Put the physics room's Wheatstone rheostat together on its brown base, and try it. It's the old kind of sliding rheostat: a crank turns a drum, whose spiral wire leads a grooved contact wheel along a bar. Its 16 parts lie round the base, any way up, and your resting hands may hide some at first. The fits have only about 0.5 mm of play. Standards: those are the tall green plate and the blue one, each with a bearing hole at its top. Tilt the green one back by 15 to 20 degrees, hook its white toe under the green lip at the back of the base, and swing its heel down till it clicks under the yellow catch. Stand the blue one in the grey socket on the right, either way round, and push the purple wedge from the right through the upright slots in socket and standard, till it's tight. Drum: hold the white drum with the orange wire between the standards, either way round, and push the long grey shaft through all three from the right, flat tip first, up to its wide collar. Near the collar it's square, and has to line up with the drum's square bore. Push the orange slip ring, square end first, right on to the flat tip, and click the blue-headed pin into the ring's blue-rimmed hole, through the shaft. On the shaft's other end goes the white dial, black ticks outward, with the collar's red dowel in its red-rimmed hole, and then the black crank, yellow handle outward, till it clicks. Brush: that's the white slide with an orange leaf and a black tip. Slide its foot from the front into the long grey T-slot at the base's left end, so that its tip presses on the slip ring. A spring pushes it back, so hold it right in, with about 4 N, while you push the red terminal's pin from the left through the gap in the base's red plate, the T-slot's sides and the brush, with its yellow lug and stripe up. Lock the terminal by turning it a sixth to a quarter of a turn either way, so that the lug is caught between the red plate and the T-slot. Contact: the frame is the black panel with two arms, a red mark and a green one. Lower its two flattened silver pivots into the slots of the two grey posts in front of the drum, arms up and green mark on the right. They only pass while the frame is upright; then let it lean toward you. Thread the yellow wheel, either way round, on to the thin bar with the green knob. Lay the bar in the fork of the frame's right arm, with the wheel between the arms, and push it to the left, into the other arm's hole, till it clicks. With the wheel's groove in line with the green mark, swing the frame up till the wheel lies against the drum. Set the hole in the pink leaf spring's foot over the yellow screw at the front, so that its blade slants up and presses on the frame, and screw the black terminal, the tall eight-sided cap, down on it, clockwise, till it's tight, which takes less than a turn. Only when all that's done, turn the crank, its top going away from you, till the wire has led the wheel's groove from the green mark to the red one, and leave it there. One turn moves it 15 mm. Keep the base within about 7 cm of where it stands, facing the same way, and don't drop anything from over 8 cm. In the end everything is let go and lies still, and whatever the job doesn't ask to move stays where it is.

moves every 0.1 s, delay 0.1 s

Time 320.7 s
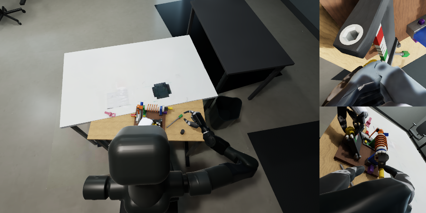C562 R546739362408531523501442581032e618718281 L498760352570571510531457585029e446772270

hold
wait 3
L500501501499506504490
L499501502497512508490
L497501505497515511490
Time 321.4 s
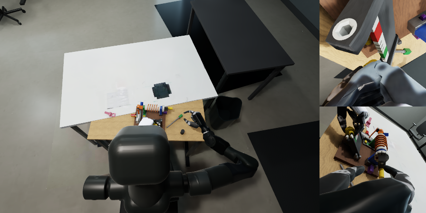C562 R546739362408531523501442581032e618718281 L499760351569573502540460583029e444771274

L495498508498515512490
L495497508498515512490
L495497509499514512490
L495497509499514512490
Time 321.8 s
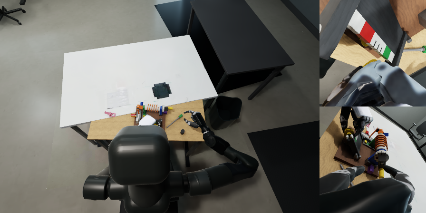C562 R546739362408531523501442581032e618718281 L499761352557581484562471573029e436767287

L496497508498515513490e475476544
L496497508499509508490e481482531
L494497508502502505490
L496499504
